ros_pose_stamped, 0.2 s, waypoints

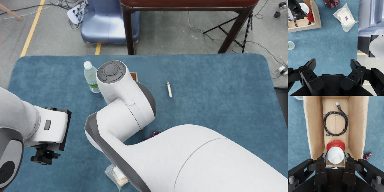R 463 69 174, 0 -1 -100, 16 -99 1, 38. L 332 242 315, 1 -1 -100, -100 0 -1, 85. Camera 250 -13 864, 39 1 -92, 4 -100 0
right_pose: {position: {x: 0.4631, y: 0.0691, z: 0.1745}, orientation: {x: 0.997, y: 0.081, z: -0.001, w: 0.003}}
right_gripper: {position: 0.0375}
left_pose: {position: {x: 0.3321, y: 0.2415, z: 0.3147}, orientation: {x: 0.708, y: -0.706, z: 0.008, w: 0.003}}
left_gripper: {position: 0.0849}

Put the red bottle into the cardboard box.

right_pose: {position: {x: 0.4631, y: 0.0689, z: 0.1616}, orientation: {x: 0.997, y: 0.081, z: 0.002, w: 0.002}}
right_gripper: {position: 0.0060}
